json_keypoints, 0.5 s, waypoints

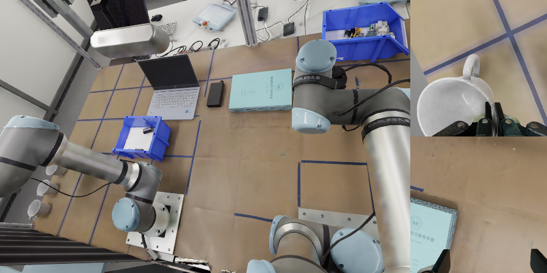R 438 -251 236, 21 5 -98, -95 -23 -22, 88. L 231 1012 168, 9 19 -98, -40 -89 -21, 7. Camera 4 -215 927, 39 37 -84, 15 -93 -34
{"right": {"points": [412.1, -256.9, 352.8, 488.6, -238.1, 247.5, 386.7, -263.1, 223.9]}, "left": {"points": [220.7, 989.7, 285.2, 225.7, 1000.1, 165.0, 236.5, 1024.1, 170.5]}}

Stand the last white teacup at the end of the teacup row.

{"right": {"points": [412.2, -256.9, 352.7, 488.7, -238.1, 247.4, 386.7, -263.1, 223.8]}, "left": {"points": [280.8, 1055.6, 280.8, 285.5, 1072.3, 161.6, 290.6, 1091.2, 166.2]}}
